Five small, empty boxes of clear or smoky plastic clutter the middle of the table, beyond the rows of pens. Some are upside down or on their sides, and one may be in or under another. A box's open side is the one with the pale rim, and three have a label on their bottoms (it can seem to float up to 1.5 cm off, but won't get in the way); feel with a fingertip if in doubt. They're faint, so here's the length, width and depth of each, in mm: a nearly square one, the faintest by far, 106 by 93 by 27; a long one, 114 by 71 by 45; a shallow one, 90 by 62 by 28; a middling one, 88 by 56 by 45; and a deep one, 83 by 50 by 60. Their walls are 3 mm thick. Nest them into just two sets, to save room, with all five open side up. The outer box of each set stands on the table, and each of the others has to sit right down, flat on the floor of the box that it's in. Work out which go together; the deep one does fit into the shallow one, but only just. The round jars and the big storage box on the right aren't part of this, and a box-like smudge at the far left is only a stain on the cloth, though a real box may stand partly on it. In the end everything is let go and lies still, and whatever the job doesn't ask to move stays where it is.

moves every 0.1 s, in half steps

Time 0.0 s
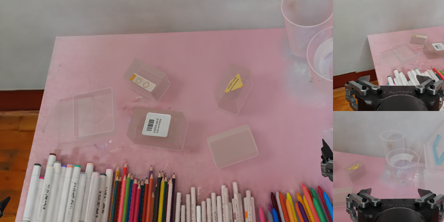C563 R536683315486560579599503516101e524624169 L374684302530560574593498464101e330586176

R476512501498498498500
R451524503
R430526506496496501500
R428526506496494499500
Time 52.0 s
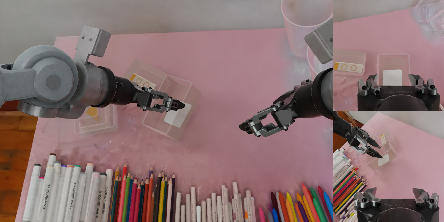C563 R499680324447582522572531562081e578575239 L459700343543588520581472448070e358583299

R526496488506494482500 L517512502502506520490
R524500488503496485500 L509512502502504516490
R529500491505496485500 L497516505502504520490
R529498491503496487500e505474497 L508512500502504516490
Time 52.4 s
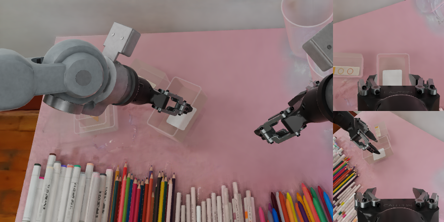C563 R505681321456587523573520565081e580572236 L462703343531593520582484445070e367583302

R523500491501496487500e504474501 L505510503503502514490
R516498496502498491500 L498510502502502510490e530486516
R507498496 L500510502500504510490e535482517
R504500499 L499512506503504512490
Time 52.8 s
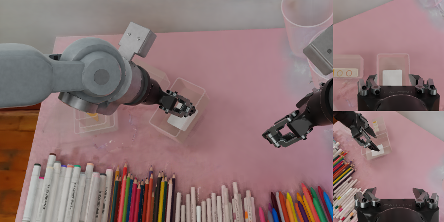C563 R508680320459588524573516566081e580569236 L462705343524595520582491443070e373582305

L500514502503502514490
Re500484510 L498514500501502514490
Re501482512 L500514500501504512490
L497512503500502510490e531490509
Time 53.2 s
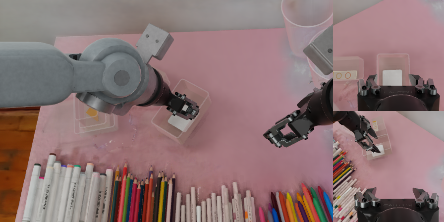C563 R508680320460588524573516566081e580568237 L463707343516597521581499441070e380582306

L496508501e518490506
L497500507
L495500505
L497500503
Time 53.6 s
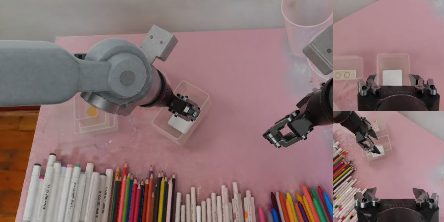C563 R508681320460588523573516566081e580568238 L463708343515597520580500441070e382582307

L497500503
L497500503
hold
hold
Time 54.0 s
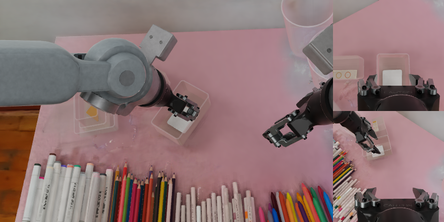C563 R508680320460588523573516566081e580567238 L463708343515597521581500441070e382582307

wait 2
L500504500
L502510500499500496490
L503512497
L499512496
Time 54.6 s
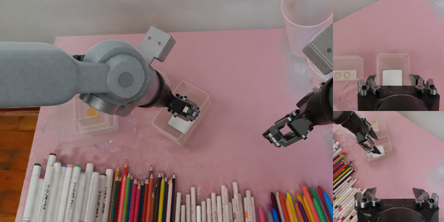C563 R508680320460588524573516566081e580567238 L463709343516597521581499441070e381582307

L502512498e513498503
L503510497498500500520e513496503
L504502499498500500520
L504498499500500500516
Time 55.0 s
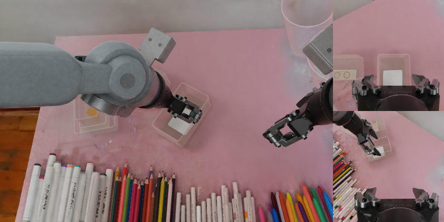C563 R508680321460588524573516566081e580567238 L462711343515597520581499441087e383582307

L505498497
L505500497
L505500497
L503500497
L503500497
